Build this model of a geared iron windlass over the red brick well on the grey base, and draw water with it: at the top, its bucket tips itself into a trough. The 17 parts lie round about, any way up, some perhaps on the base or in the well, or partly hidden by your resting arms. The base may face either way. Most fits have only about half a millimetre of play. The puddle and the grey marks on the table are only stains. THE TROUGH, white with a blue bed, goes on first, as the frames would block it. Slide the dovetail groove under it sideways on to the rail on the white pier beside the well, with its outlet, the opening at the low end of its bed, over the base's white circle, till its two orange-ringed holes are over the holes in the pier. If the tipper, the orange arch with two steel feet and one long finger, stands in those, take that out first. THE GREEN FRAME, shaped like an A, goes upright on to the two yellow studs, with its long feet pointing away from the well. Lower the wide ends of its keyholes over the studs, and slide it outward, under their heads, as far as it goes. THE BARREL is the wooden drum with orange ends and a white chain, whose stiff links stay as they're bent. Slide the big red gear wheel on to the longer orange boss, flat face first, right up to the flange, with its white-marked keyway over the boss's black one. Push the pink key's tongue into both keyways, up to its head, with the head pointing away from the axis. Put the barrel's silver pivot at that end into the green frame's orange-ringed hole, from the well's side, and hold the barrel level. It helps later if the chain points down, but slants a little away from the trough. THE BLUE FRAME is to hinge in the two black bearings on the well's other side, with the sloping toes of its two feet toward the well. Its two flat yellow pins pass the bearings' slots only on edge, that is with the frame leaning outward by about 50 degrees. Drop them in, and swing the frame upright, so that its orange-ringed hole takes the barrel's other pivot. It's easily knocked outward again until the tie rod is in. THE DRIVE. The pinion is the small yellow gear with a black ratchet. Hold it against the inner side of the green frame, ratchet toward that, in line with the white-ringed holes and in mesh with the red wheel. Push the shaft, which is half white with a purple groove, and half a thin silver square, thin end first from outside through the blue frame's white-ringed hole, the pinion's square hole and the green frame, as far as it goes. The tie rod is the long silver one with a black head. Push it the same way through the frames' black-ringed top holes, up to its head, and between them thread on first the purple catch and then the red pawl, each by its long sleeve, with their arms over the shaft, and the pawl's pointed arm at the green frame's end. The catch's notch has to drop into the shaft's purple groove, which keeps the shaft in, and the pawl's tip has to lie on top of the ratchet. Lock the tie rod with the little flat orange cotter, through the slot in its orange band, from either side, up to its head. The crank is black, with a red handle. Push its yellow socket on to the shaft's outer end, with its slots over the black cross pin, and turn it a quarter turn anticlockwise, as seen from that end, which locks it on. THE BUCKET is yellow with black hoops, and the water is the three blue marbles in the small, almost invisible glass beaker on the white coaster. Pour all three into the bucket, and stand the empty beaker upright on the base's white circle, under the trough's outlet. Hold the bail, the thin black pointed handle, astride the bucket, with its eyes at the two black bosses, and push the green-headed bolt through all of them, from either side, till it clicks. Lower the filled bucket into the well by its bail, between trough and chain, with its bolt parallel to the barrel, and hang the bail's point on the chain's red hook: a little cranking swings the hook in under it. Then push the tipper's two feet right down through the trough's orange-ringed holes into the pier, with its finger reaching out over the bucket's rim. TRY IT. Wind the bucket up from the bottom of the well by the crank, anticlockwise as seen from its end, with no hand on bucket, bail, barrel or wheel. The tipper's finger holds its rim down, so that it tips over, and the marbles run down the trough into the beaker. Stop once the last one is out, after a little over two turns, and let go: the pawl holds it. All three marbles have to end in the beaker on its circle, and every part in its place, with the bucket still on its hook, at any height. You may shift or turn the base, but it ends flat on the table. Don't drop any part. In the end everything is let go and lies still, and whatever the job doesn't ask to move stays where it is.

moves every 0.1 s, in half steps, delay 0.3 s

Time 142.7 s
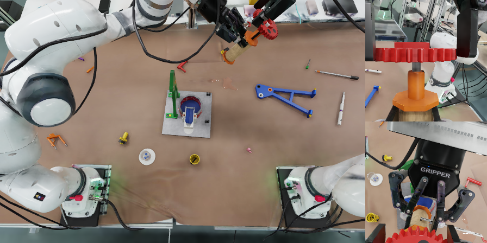C571 R547597357450586499523515596071e639565256 L548615352575544450458474413036e413594301

R501504491
R501504491
R501502491
R501502491
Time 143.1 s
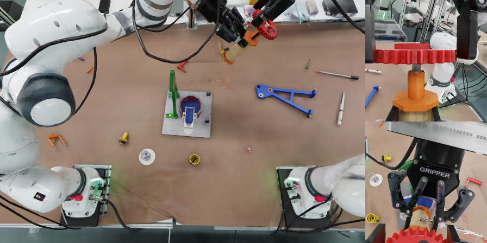C571 R547597357450586499524515596071e639565256 L548615352575544450458474413036e413594301

R501502491
R501502491
R501502491
R503502492
R506502492
R506500492
R507498493
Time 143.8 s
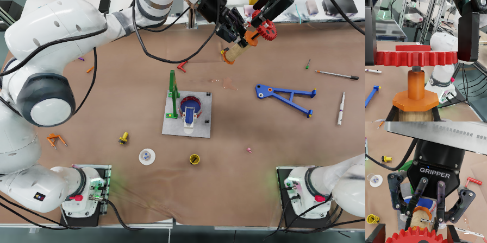C571 R547597357450586499525516596071e639565256 L548615352575544450458474413036e413594301

R506498494
R506498494
R505498496
R505498496
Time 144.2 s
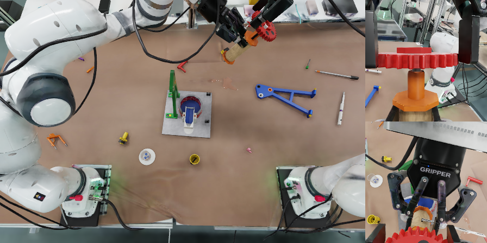C571 R547598356450586499525516595071e640565256 L548615352575544450458474413036e413594301

R505498496
R505498496
R505498496
R505498496
R505498496
R504498498
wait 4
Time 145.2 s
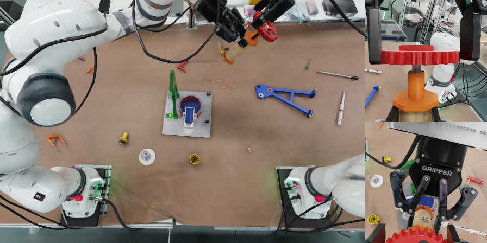C571 R547597356449586499525516596071e640565255 L548615352575544450458474413036e413594301

R499504502499500497490
R496506502
R496508502
R495510504
R495510504
R494510506501500496490
R494508506
R496506507
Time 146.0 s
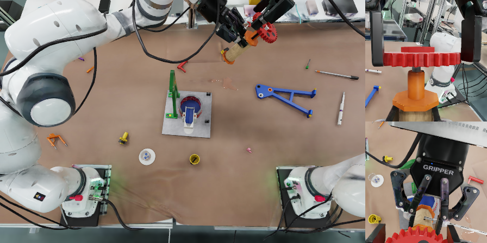C571 R547598355450586499525516595071e640565255 L548615352575544450458474413036e413594301

R496506507
R497506508
R497506508
R497506508
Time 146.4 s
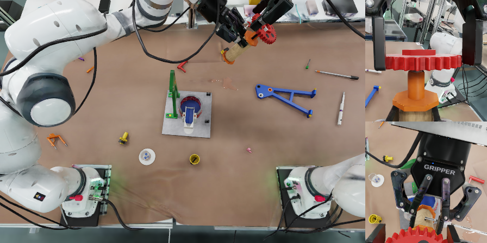C571 R547598355450586498525516595071e640565255 L548615352575544450458474413036e413594301

R497506508
R497504508
R497504508
R498502506
R500500507
R501498506
R501498506
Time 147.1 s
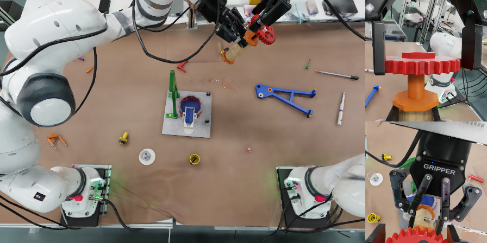C571 R546599355451587499525516595071e640565255 L548615352575544450458474413036e413594301

R501498506
R501498506
R501498506
R501496506
R499496504
R499496504
R499496504
R499496504
R499496504
R499496504
R499498504
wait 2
R501502498
R501504498
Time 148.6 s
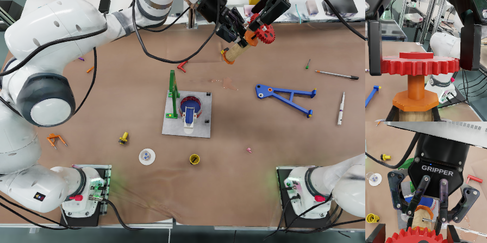C571 R546599356451587499525515596071e640565255 L548615352575544450458474413036e413594301

R501504498
R499506497
R499506497
R498506496
R498508496
R498508496
